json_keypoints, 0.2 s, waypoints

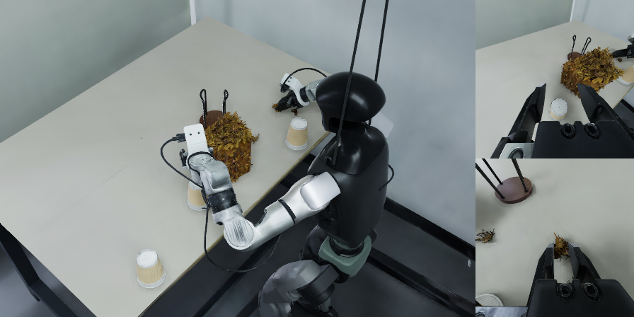R 396 -280 30, 72 26 -64, 32 -95 -2, 20. L 345 171 210, 71 -50 -49, -57 -82 1, 49. Camera -321 786 1145, 44 -52 -73, -76 -65 0
{"right": {"points": [309.2, -311.4, 106.6, 389.6, -261.4, 30.2, 402.5, -299.4, 29.4]}, "left": {"points": [259.1, 230.7, 269.7, 324.9, 142.4, 210.7, 364.3, 199.6, 210.0]}}

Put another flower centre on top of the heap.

{"right": {"points": [312.0, -312.7, 125.2, 396.7, -264.9, 52.6, 408.2, -299.0, 52.5]}, "left": {"points": [259.1, 230.6, 269.5, 324.6, 142.1, 210.5, 364.3, 199.6, 209.7]}}
